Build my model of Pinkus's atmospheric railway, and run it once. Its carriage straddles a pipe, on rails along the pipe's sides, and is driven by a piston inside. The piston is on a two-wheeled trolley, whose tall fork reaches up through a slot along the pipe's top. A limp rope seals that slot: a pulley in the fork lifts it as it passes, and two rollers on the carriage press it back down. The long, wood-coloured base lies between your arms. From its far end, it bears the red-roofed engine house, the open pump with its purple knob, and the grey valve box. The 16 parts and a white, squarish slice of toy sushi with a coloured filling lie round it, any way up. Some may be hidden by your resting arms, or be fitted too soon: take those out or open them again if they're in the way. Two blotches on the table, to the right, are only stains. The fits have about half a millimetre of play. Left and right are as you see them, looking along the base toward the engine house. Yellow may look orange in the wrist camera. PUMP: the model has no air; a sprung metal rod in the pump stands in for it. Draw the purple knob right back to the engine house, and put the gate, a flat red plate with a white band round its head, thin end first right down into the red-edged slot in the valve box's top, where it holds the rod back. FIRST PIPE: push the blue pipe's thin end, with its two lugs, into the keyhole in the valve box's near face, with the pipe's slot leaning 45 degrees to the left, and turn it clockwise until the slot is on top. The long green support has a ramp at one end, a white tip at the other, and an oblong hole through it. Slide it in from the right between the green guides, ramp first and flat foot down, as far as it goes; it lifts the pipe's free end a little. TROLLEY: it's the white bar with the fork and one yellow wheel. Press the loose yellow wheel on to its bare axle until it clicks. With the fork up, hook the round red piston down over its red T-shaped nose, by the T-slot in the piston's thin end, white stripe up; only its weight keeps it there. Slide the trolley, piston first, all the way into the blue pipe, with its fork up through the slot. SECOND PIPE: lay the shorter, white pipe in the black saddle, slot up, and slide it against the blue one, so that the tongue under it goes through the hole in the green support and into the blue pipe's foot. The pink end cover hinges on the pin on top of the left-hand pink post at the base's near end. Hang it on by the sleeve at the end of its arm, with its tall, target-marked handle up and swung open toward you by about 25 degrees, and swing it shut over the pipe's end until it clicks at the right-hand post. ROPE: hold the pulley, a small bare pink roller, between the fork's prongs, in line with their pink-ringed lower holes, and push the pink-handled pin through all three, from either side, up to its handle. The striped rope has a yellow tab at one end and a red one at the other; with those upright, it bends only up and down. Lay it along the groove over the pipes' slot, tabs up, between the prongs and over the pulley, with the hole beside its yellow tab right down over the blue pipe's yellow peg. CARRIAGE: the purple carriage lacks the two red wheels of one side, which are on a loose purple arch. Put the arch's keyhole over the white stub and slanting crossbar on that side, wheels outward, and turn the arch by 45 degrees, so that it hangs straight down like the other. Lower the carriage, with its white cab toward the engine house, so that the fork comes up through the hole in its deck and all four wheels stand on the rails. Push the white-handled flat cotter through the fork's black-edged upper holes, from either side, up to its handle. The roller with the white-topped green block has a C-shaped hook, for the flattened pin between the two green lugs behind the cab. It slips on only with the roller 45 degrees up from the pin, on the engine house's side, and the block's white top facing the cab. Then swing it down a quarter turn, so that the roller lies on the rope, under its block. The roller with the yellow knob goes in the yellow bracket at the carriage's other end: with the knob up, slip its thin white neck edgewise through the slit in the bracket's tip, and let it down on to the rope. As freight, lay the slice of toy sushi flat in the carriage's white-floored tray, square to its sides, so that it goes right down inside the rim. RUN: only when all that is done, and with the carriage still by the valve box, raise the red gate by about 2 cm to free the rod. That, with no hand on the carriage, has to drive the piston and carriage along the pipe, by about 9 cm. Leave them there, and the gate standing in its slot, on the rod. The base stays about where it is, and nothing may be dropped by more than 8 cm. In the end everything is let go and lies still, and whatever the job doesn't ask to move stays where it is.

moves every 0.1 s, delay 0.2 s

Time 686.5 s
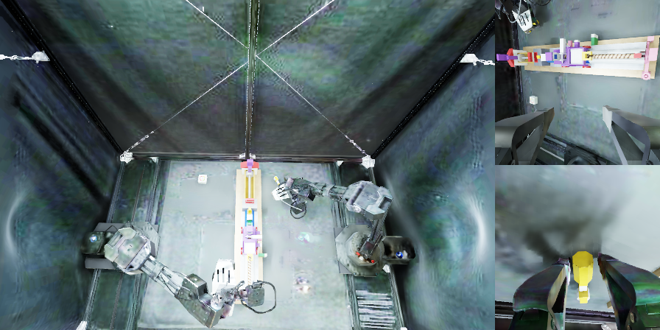C563 R546803369487596526409499458023 L489731274515586549500450587056

R500499500500500500482
R500500500500500500482
hold
hold
